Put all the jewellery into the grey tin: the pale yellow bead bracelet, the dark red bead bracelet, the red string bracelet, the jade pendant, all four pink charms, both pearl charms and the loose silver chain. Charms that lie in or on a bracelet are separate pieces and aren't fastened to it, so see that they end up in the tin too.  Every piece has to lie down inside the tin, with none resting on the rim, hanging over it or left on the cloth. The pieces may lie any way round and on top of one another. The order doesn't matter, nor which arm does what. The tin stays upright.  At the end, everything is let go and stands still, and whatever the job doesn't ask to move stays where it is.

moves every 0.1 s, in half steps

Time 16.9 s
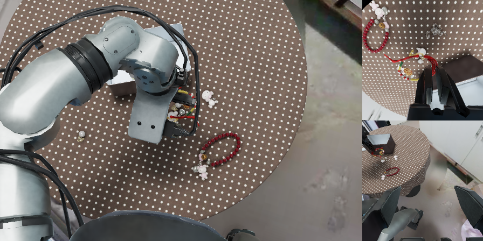C575 R574634253479554581598510519082e564629192 L493664300501600494405503531005e461605280

hold
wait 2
L494478506502494499496
L492458513504490499496
L472456541516470499496
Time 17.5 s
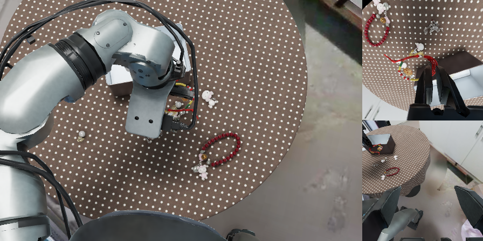C575 R574634253479554581598510519082e564629192 L492659303502600497404503527005e459603279

L453468563523452499496
L443482574526444499496
L450486572527448501496
L461496560523458502496
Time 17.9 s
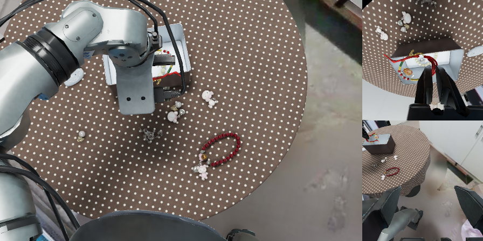C575 R574634253479554581598510519082e564629192 L484655314501599512400501496005e454601278

L465504552520466501496
L475512534513478501496
L481516522508484502496
L491522511506490501496
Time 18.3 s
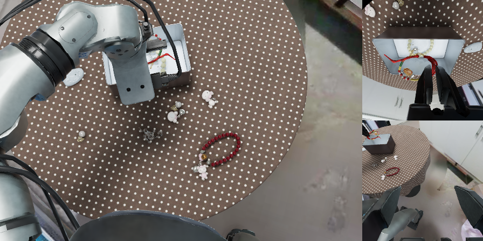C575 R574634253479554581598510519082e564629192 L480657319499598519401503483005e453602278

L493526507506492501496
L495530503
L496532501
L496536501
